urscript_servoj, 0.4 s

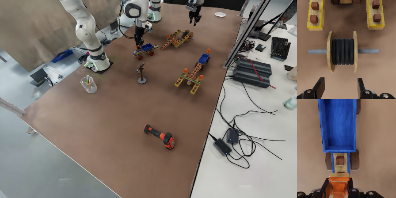R joints 37 -9 12 -153 0 132 -11, 232 -265 123, -12 -18 -98, 87 -50 -1, 31. L joints -26 17 0 -114 1 132 95, 546 276 165, 0 0 -100, -87 50 0, 55. Camera 821 -1087 765, -29 48 -83, 87 49 -2
servoj([0.6475, -0.1568, 0.2053, -2.6680, 0.0041, 2.2966, -0.1960]) # right
rq_move(165) # right
servoj([-0.4541, 0.2944, 0.0009, -1.9953, 0.0103, 2.2980, 1.6513]) # left
rq_move(97) # left

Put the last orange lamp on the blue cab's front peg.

servoj([0.6475, -0.1516, 0.2063, -2.6699, 0.0041, 2.3103, -0.1938]) # right
rq_move(255) # right
servoj([-0.4541, 0.2944, 0.0009, -1.9953, 0.0102, 2.2980, 1.6503]) # left
rq_move(98) # left
